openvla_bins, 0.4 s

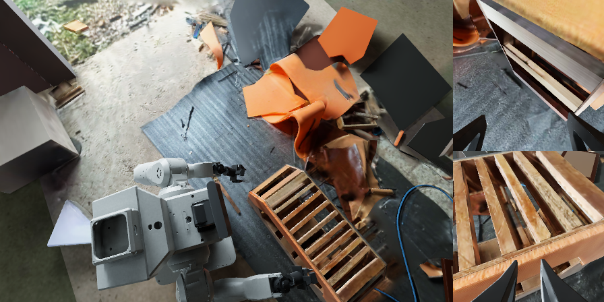R 427 611 1163, 86 0 50, 20 92 -35, 21. L 119 163 1556, 81 25 53, -14 96 -23, 74. Camera 1896, 0 -35 -94

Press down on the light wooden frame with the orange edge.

152 142 121 127 122 132 0 111 141 158 133 121 153 186
